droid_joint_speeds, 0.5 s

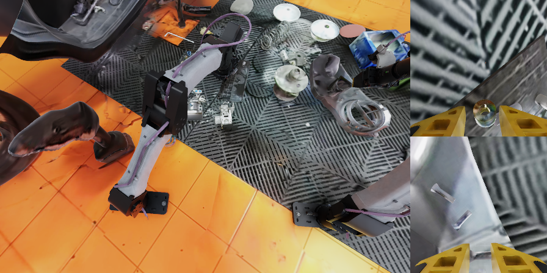R joints -24 135 112 -49 -8 -23, 495 -503 53, 35 0 -94, 1 -100 0, 17. L joints -28 155 139 -45 -3 -80, 558 19 24, 46 -20 -87, 68 -56 48, 28. Camera 75 68 565, 30 5 -95, 7 -100 -3

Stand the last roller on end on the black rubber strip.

[0.00, 0.01, 0.00, 0.01, 0.00, 0.00, 1.00, 0.00, 0.01, 0.01, 0.00, 0.00, 0.00, 0.72]
